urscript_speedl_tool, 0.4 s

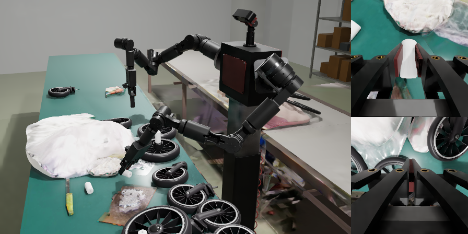R -256 708 2151, 1 100 0, -33 1 94, 0. L -244 844 1583, -47 81 36, 62 0 79, 20. Camera 897, 0 34 94, 100 0 0

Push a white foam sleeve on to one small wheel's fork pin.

speedl(in_tool([0.002, 0.000, -0.004, 0.00, 0.01, -0.01]), a=5) # right
rq_move(255) # right
speedl(in_tool([0.003, 0.000, -0.008, 0.00, 0.00, 0.00]), a=5) # left
rq_move(214) # left
